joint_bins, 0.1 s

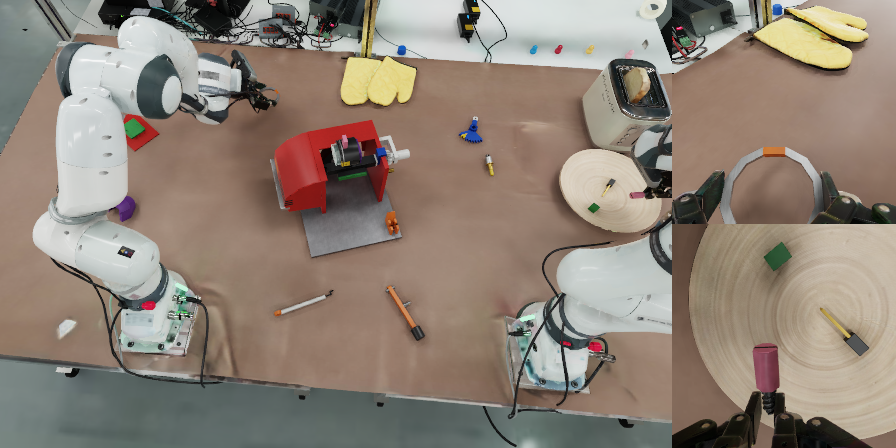R joints -19 5 -17 -141 -19 149 -119, 393 -833 111, -5 -21 -98, 98 19 -9, 12. L joints -17 37 6 -106 -98 145 129, 696 325 63, 43 -62 -66, -82 -57 0, 78. Camera -283 28 1110, 44 3 -90, 9 -100 1

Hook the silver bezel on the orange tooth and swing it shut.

128 128 128 128 128 128 128 1 128 128 128 128 128 128 128 113
